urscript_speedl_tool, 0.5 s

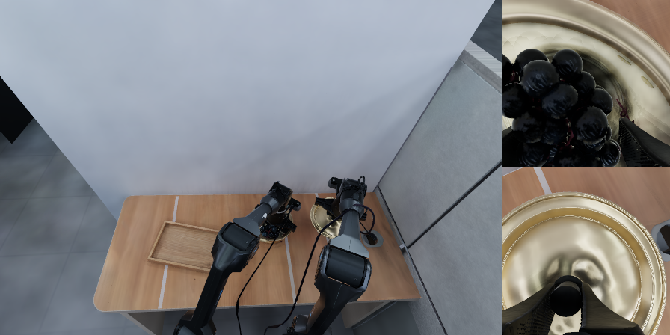R 319 801 483, 9 97 22, 93 0 -37, 22. L 114 918 497, -1 100 -1, 85 1 -53, 72. Camera 952, 2 75 66, 100 -3 0

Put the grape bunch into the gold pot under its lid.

speedl(in_tool([0.000, 0.000, 0.000, 0.00, 0.00, 0.00]), a=5) # right
rq_move(255) # right
speedl(in_tool([-0.027, -0.012, -0.158, 0.00, 0.32, -0.02]), a=5) # left
rq_move(53) # left
